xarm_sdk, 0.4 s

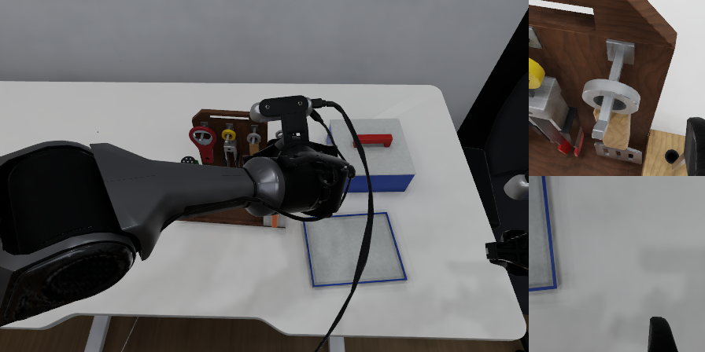R 206 -353 157, 33 0 -94, -1 -100 0, 36. L 393 -31 152, 74 16 -66, 19 -98 -2, 10. Camera 9 -10 634, 56 1 -83, 2 -100 0
right.set_servo_cartesian([205.7, -352.6, 157.4, -179.9, -19.5, -0.7])
right.set_gripper_position(305)
left.set_servo_cartesian([392.5, -31.0, 152.2, -178.3, -48.9, 10.0])
left.set_gripper_position(86)

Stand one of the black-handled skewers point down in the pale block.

right.set_servo_cartesian([205.7, -352.6, 157.4, -179.9, -19.4, -0.7])
right.set_gripper_position(315)
left.set_servo_cartesian([401.1, -29.0, 152.6, -180.0, -50.3, 11.7])
left.set_gripper_position(0)
